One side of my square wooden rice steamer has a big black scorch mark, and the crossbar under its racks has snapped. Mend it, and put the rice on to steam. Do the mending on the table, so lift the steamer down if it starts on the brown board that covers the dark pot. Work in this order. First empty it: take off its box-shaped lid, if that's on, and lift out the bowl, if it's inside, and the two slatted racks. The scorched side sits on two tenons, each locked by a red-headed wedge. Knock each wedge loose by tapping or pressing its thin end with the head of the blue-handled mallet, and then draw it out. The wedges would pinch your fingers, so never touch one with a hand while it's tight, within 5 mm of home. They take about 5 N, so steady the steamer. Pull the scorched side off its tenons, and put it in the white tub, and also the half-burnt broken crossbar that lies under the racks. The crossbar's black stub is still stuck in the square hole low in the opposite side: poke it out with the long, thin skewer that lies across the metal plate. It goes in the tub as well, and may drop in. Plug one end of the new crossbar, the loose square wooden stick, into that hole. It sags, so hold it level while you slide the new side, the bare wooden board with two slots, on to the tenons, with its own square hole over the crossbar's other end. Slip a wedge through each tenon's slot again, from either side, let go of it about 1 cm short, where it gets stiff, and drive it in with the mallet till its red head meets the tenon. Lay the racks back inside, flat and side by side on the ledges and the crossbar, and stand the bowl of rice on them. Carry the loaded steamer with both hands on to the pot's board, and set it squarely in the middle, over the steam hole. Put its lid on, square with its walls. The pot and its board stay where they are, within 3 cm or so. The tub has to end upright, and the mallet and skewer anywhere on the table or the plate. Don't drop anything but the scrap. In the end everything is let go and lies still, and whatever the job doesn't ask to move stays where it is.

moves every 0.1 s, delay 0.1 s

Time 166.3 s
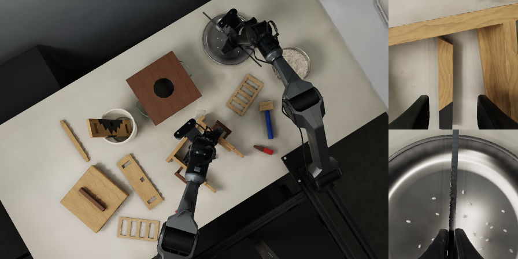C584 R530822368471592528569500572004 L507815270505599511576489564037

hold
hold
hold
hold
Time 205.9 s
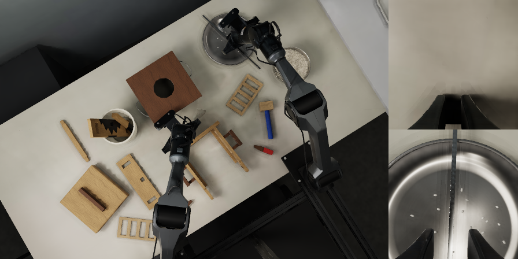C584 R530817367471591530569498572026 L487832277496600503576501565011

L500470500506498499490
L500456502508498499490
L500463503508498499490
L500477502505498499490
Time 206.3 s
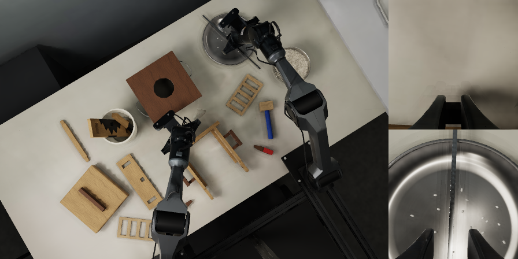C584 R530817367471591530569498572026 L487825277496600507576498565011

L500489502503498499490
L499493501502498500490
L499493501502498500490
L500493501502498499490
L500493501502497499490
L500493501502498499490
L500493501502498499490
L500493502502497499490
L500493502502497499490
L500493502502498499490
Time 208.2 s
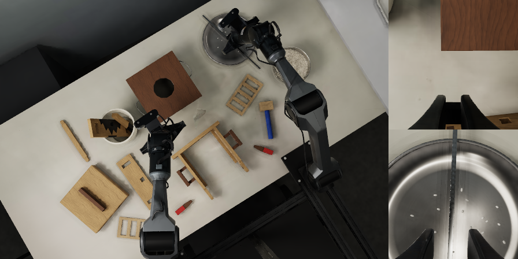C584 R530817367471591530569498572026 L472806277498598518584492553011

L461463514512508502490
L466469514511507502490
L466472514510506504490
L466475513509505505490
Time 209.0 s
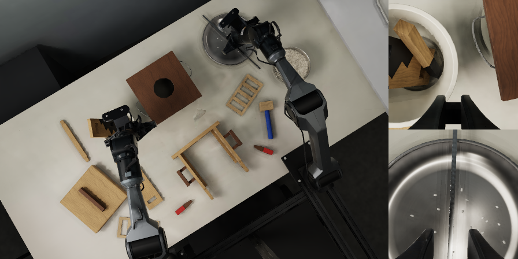C584 R530817367471591530569498572026 L449794282494595531593493537011

L480492511507501505490
L482492510507500505490
L483493508506499504490
L485492508506499504490
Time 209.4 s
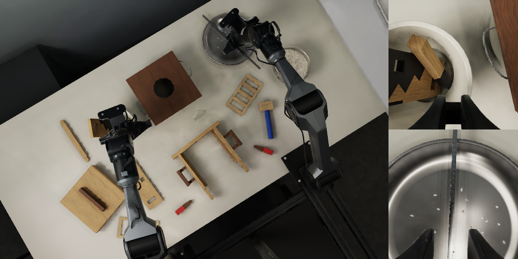C584 R530817367471591530569498572026 L445795284492594534594496534011

L486493507505499504490
L487493507505499503490
L487493507505499503490
L488492507506499503490
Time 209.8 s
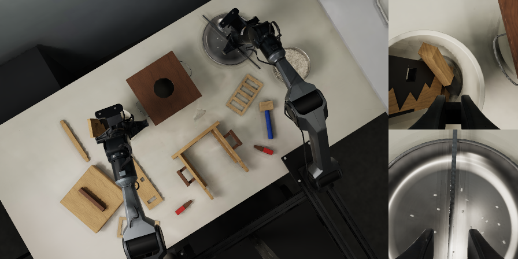C584 R530817367471591530569498572026 L442795285489593535594499533011

L491491506506499502490
L494492506505499501490
L496492504504498501490
L497493504504498500490
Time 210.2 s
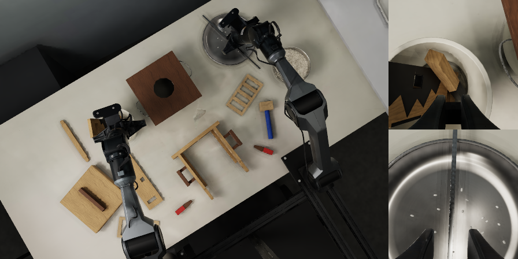C584 R530817367471591530569498572026 L440795285488592537595500532011

L497493504504498500490
L497493504504498500490
L497493504504498500490
L497492504504498500490
L497493504504498500490
L497493504504498500490
L497493504504498500490
L497493504504498500490
L497493504504498500490
L497493503503498500490
L498494502
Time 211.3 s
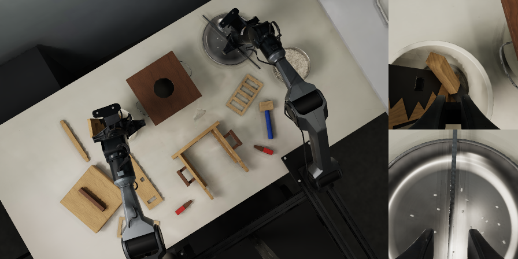C584 R530817367471591530569498572026 L439795286487592538595500532011

L499495501
L500495501
L500495501
L500495501
L500495501
L500495501
L500495501
L500496501
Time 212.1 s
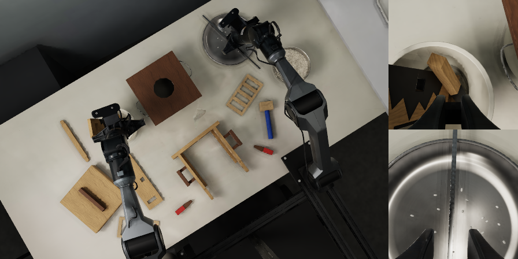C584 R530817367471591530569498572026 L439794286487592538594500534011

L500496501
L500497501
L500498501
L500498501
L500498501
L500498501
L500498501
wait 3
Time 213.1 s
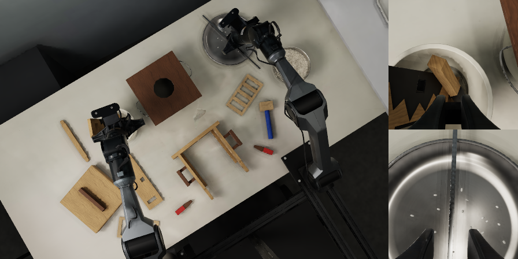C584 R530817367471591530569498572026 L439794286487591539594499534011

hold
L500499500500500500523
L500500500500500500523
L500500499500500500516
hold
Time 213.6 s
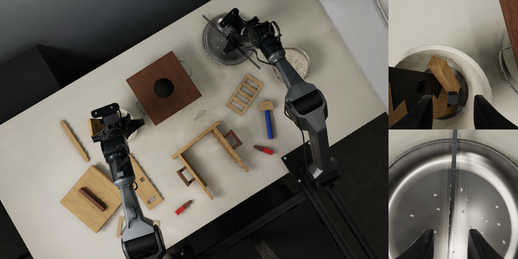C584 R530817367471591530569498572026 L439793286486591539594499534032

hold
hold
L500502499
L499485493
L497468487500499500500
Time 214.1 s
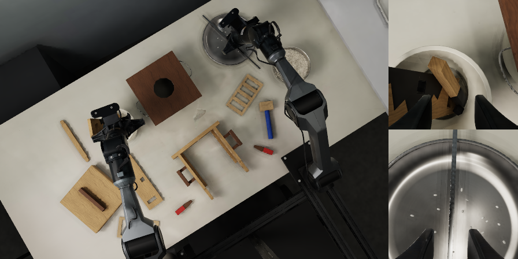C584 R530817367471591530569498572026 L439793286486591539594499534033

L481459482503497502509
L466458480505495503509
L458470481504494503500
L458481483502494502500
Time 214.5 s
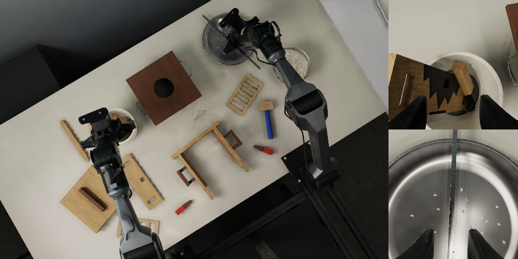C584 R531817367471591530569498572026 L431780282482588543592500539041

L463488485502495501500
L465498487500496500500
L464506489499496499500
L464511491498497498500
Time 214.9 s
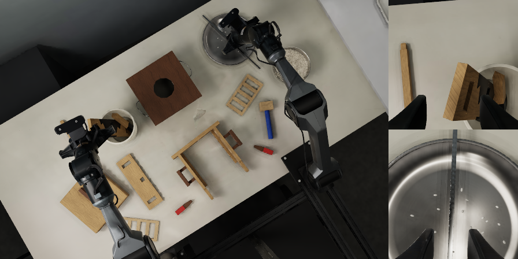C584 R531817367471591530569498572026 L417775277476586545589501545041

L465521492497497497500
L466527492496497496500
L468529493496498496500
L469531494496498497500
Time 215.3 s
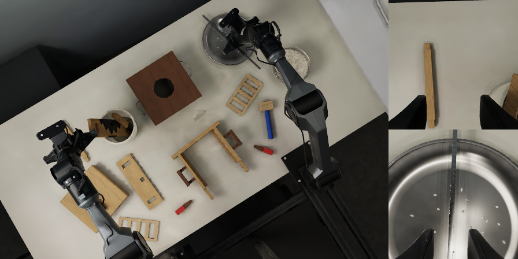C584 R531817367471591530569498572026 L404780273475587542586501550041

L471532495496498497500
L471532496497498497500
L472535497497498496500
L474537497497498496500
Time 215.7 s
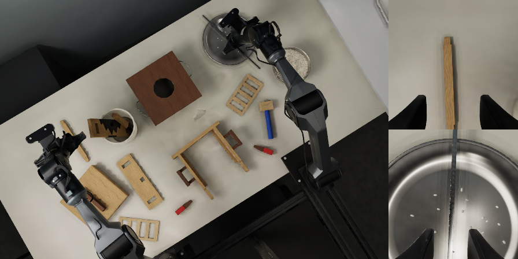C584 R531817367471591530569498572026 L394789271476590537585500553041

L476537498497499496500
L484540502496499496500
L491542505496499496500
L496542506496499496500
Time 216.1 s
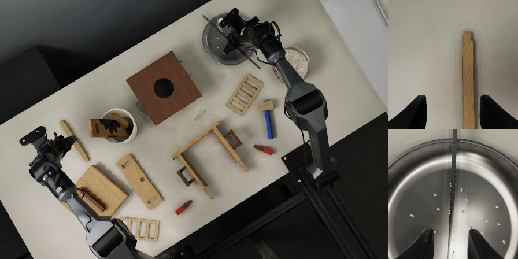C584 R531817367471591530569498572026 L386801269479592533583499556041

L499530506497500497500
L504524507497500498500
L508520509
L510519510497501499500
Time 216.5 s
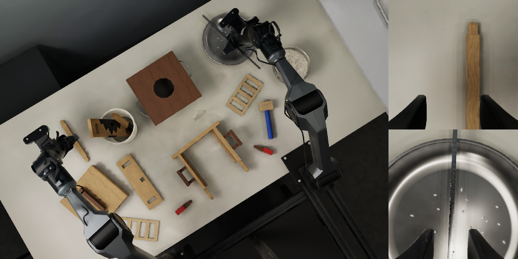C584 R531817367471591530569498572026 L386810270481594530582498557041

L511520508497501499500
L510521505496501498500
L509518504497500498500
L508517503497500498500
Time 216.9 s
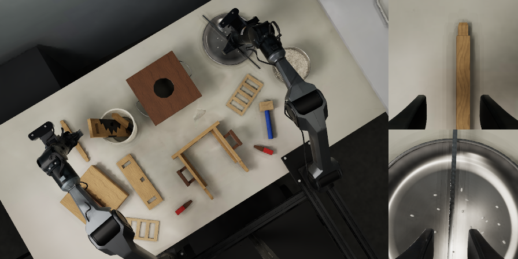C584 R531817367471591530569498572026 L388814273481594529582499557041

L508517503497501498500
L509517503497501498500
L509517503497501498500
L507514502497501499500
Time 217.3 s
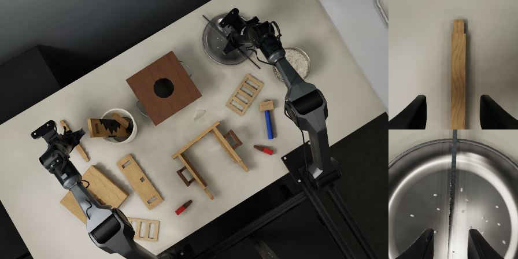C584 R531817367471591530569498572026 L389816274482594528582498557041

L506512500497501499500
L505511499497501499500
L504510499
L505510500
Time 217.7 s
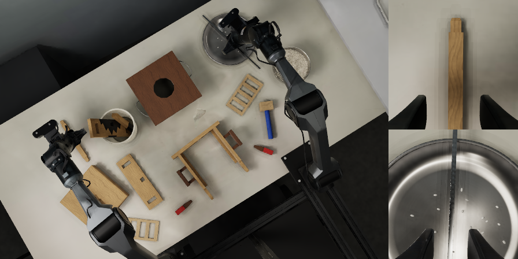C584 R531817367471591530569498572026 L390817274482595527582499557041

L505510500
L505510500
L504509500
L505509500
L505509500
L504509500
L504509500
L504509500
L504508500
L504508500
L504506500
L504505500
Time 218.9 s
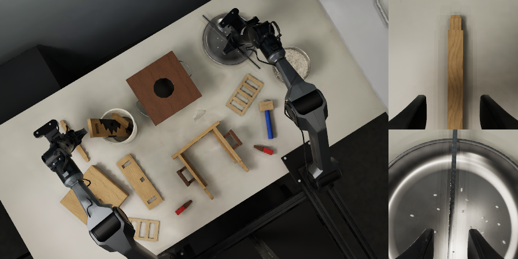C584 R531817367471591530569498572026 L390818274483595527582499557041

L504505500
L504505500
L503505499
L503505499
L503505499
L503505499
L503505499
L503505499
L503505499
L502504499
L501502499
L501502500
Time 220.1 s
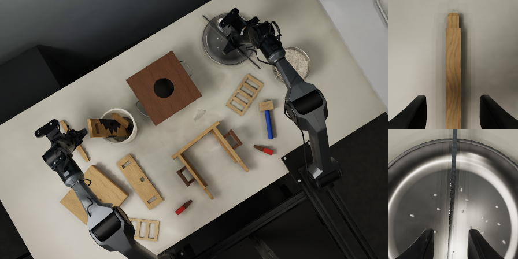C584 R531817367471591530569498572026 L391819274483595526582499557041

L501502500
L501502500
hold
hold
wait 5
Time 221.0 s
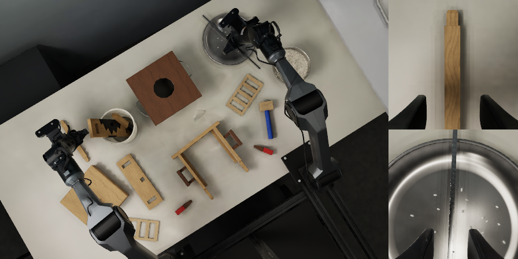C584 R531817367471591530569498572026 L391820274483595525582499557041

hold
L499514500
L499528500
L499535500
L499531500
L499523500
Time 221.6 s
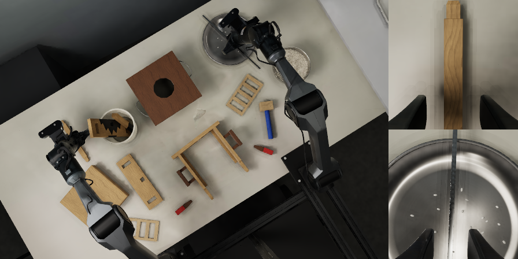C584 R531817367471591530569498572026 L391827274484596525582499557041

L498513501
L498509501
L499507501501500501489
L499506500501500500489
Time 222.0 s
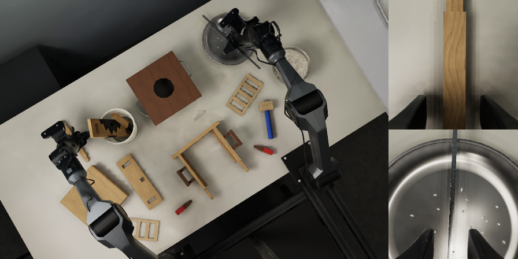C584 R531817367471591530569498572026 L391831274483595525582500557039

L500505500501500500473
L500504499500500500477
L500503499500500500489
L500503499500500500494
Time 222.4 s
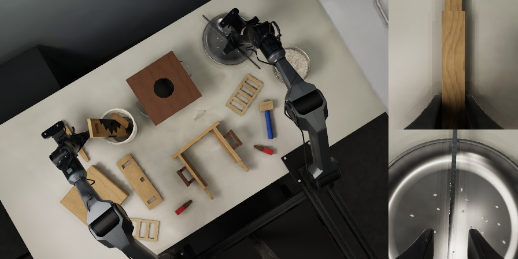C584 R531817367471591530569498572026 L391832274483595525582500557015

L500503499500500500494
L500503499500500500494
L500499499
L501494499
L501482499
L501471499
L500473500
L499479501
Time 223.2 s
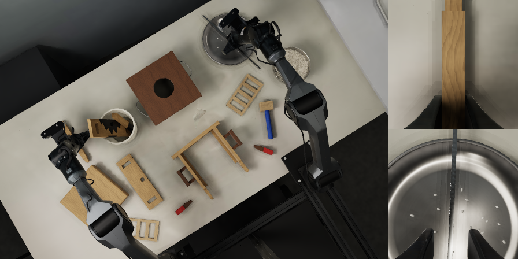C584 R531817367471591530569498572026 L391829273484596524582499557015

L499488501
L499492500
L499492501
L499492501
L499492501
L499492501
L499492501
L498492501
L498492501
L498492501
L498492501
L498471491503499501490
L498451481504498500490
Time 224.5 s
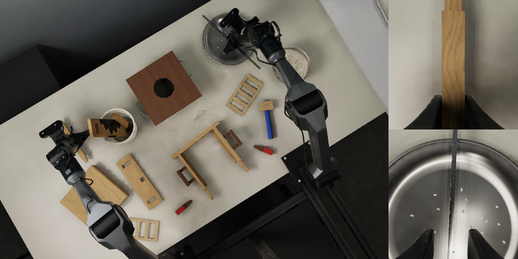C584 R531817367471591530569498572026 L391826273484596524582499557015

L502439471504498500490
L505440465503498499490
L517448462501498498490
L527455461500498497490
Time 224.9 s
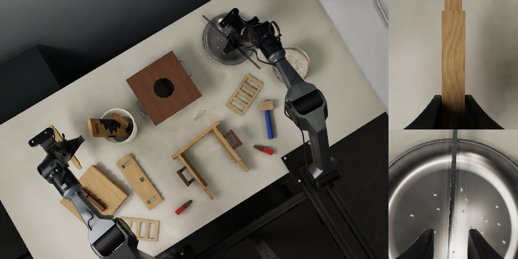C584 R531817367471591530569498572026 L391805265481594528581499558015

L535471467499498496490
L540485475498498496490
L542495481497498496490
L531500488497498497490
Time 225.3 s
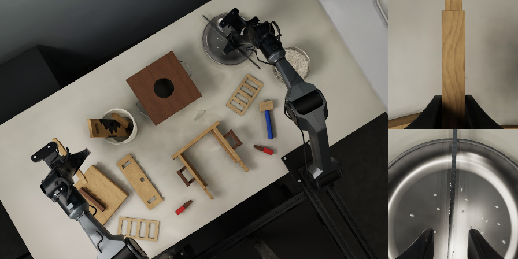C584 R531817367471591530569498572026 L402793255483595527580498560015

L531503491497499499490
L534506491497499499490
L541507491497499499490
L529505495
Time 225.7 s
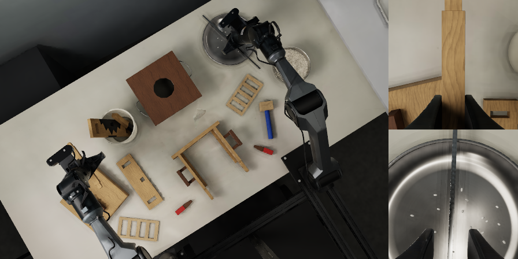C584 R531817367471591530569498572026 L414793252485596523579498561015

L529504496499499500490
L532503496
L540504495498499501490
L529503496
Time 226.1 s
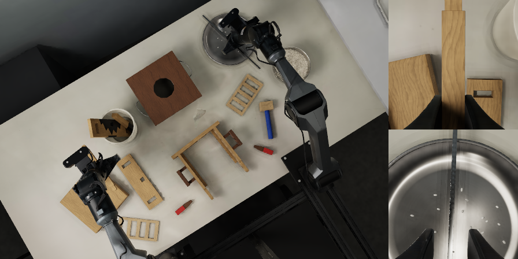C584 R531817367471591530569498572026 L425794250485597521579500561015

L529501496
L533500494
L540499493
L529500494
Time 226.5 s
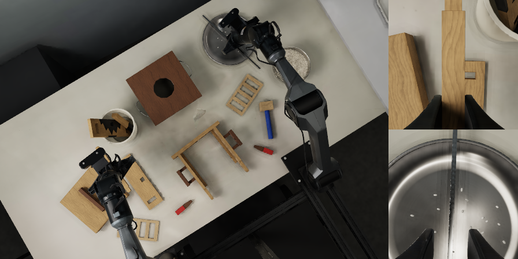C584 R531817367471591530569498572026 L436793249483597520579501561015

L529501493
L534502492
L541502491498500499490
L530502492
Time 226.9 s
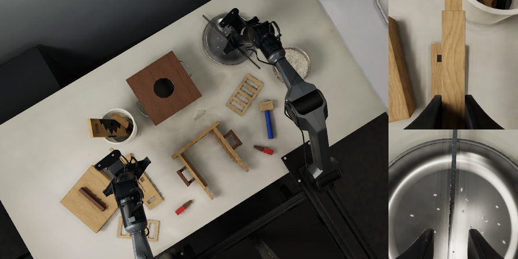C584 R531817367471591530569498572026 L448791248483596521579501561015

L529506493
L533510493
L540512493
L529510495
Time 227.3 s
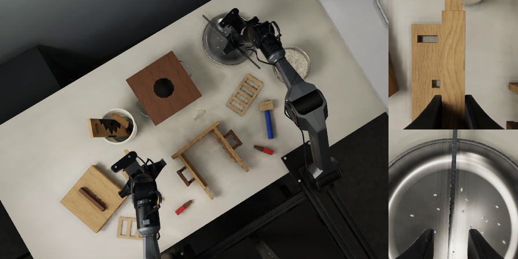C584 R531817367471591530569498572026 L459792246483597520580501561015

L528511495498500500490
L532512494
L539514492
L527512493
